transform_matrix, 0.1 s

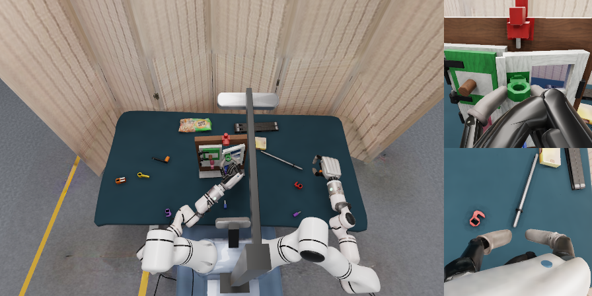R 401 -412 179, 44 29 -85, 90 -17 41, 18, tips 14 96 115, 4 117 149, -8 78 94, -25 82 77, -43 76 77. L 411 5 248, 97 21 -12, 21 -98 0, 25, tips 18 95 116, 44 118 141, 34 75 79, 51 74 70, 61 80 51. Camera -129 49 1255, 51 -2 -86, -2 -100 0
right matrix: 0.020 0.896 0.443 0.401 0.941 -0.166 0.293 -0.412 0.337 0.412 -0.847 0.179; gripper: 0.018; thumb: 0.014 0.096 0.115; index: 0.004 0.117 0.149; middle: -0.008 0.078 0.094; ring: -0.025 0.082 0.077; little: -0.043 0.076 0.077
left matrix: 0.121 0.208 0.971 0.411 0.022 -0.978 0.207 0.005 0.992 -0.003 -0.123 0.248; gripper: 0.025; thumb: 0.018 0.095 0.116; index: 0.044 0.118 0.141; middle: 0.034 0.075 0.079; ring: 0.051 0.074 0.070; little: 0.061 0.080 0.051

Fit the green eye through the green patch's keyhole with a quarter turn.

right matrix: 0.020 0.896 0.443 0.401 0.941 -0.166 0.294 -0.412 0.337 0.412 -0.847 0.179; gripper: 0.023; thumb: 0.014 0.096 0.114
left matrix: 0.146 0.212 0.966 0.409 0.018 -0.977 0.212 0.004 0.989 -0.014 -0.147 0.245; thumb: 0.019 0.095 0.117
